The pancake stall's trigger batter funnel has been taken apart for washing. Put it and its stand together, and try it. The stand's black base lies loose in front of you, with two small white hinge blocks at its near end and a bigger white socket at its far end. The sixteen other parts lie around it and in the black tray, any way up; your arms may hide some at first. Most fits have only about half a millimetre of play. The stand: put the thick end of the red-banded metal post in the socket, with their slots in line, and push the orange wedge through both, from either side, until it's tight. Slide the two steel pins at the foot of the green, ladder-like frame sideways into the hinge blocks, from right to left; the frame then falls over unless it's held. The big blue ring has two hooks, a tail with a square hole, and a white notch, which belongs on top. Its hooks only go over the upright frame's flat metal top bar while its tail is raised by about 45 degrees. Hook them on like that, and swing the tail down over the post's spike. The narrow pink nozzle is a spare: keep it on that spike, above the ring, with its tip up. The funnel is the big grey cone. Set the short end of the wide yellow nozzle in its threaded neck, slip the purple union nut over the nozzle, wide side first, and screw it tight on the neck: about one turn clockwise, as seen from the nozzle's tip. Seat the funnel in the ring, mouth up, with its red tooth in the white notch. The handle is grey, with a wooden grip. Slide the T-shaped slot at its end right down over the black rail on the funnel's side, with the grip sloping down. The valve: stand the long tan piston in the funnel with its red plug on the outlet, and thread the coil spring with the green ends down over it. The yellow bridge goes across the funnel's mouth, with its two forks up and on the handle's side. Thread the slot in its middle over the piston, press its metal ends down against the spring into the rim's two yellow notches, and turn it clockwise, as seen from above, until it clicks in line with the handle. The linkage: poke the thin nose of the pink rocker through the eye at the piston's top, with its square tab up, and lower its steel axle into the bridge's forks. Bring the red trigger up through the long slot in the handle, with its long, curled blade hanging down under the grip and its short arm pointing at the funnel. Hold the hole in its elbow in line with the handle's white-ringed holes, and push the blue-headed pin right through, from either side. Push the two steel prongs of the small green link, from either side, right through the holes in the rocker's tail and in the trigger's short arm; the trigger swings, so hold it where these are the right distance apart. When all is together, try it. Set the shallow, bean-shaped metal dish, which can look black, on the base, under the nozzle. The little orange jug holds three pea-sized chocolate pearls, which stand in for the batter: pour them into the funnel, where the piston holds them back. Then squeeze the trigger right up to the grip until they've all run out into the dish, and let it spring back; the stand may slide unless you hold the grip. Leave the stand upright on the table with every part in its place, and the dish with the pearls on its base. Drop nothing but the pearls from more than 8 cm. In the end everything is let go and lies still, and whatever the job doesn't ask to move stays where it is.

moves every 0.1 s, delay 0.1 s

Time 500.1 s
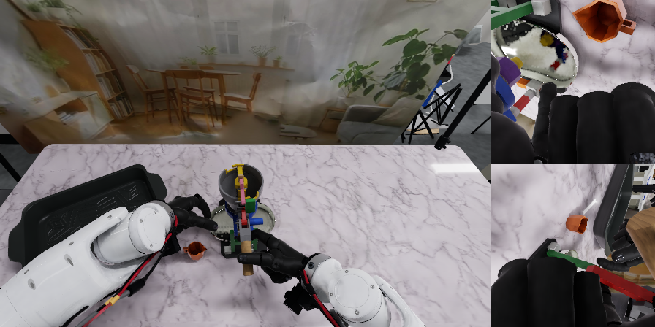C548 R500644307400501492505432427085e585614211 L478651335584555499464556575050e398603247

L503495505496496499500
L503496504495495499500
L506494505496495499500e511506505
L505495505496495499500e511507504
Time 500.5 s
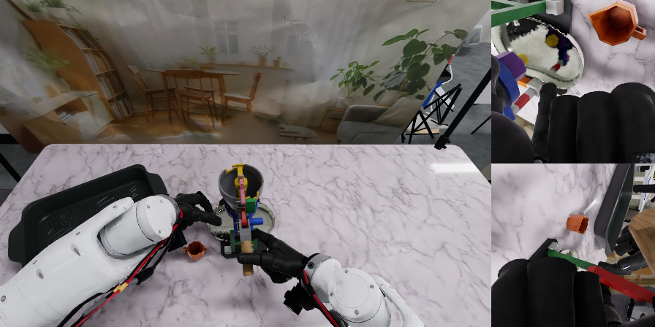C548 R500644307400502492505432427085e585614211 L480649336584554501461561569050e401604250

L505495504496496498500
L503497504496497499500
L501497504
L500498502
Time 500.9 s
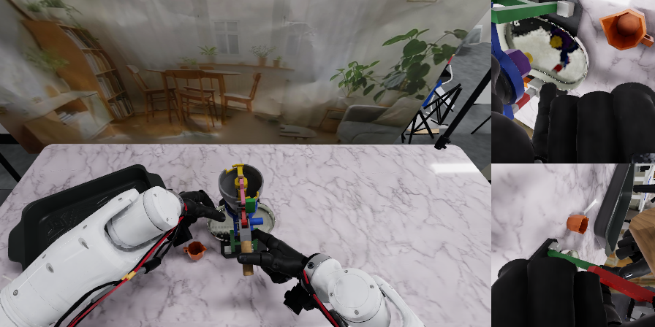C548 R500644307400502492505432427085e585614211 L481647337585552502459564565050e404605251

hold
hold
R502496502500499500487
R503493505500499500487
